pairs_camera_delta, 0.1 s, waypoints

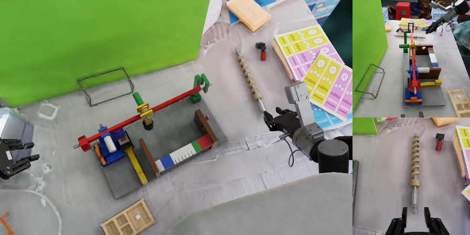R 279 -12 917, -24 -39 89, 95 -30 12, 29. L -326 77 711, 70 -15 70, 47 83 -30, 25. Camera 928, 0 -34 -94

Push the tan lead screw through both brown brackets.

R: position x=+3 y=+3 z=+10 rotation rx=-0.5 ry=+0.5 rz=+1.0 grip=-1 | L: position x=+0 y=+0 z=+0 rotation rx=+0.5 ry=+0.1 rz=+0.2 grip=+1
